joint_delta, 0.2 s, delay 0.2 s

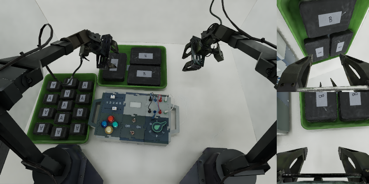R joints 3 22 5 22 61 89, 442 -193 148, 2 36 -93, 99 -11 -2, 66. L joints -12 19 9 -27 46 -77, 457 124 157, 22 -39 -89, 95 -11 28, 66. Camera -3 0 746, 44 3 -90, 1 -100 -2

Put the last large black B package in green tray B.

R499497497499503499501 L500499500500500500501
